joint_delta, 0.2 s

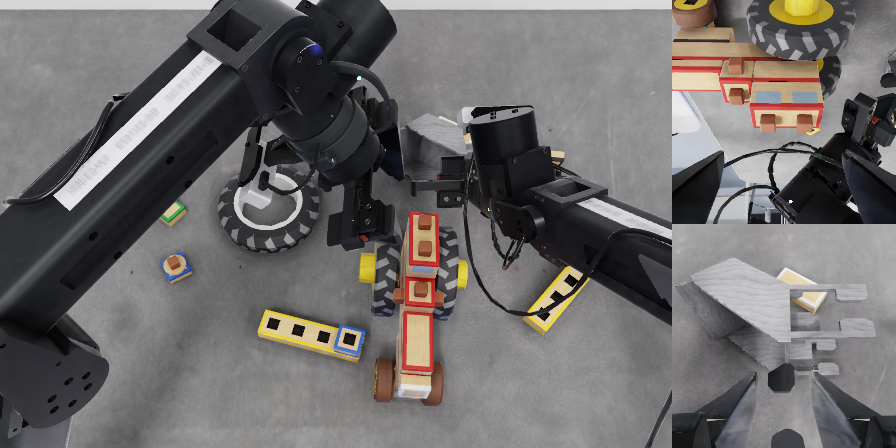R joints 22 101 63 -8 12 12, 442 -167 101, 71 5 -70, 7 -100 -1, 32. L joints -41 121 133 -80 24 -132, 309 -57 232, -4 -52 -85, 100 -7 0, 74. Camera -3 2 716, 51 0 -86, 1 -100 1

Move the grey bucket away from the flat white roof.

R500502499503503501499 L500500500500500500501
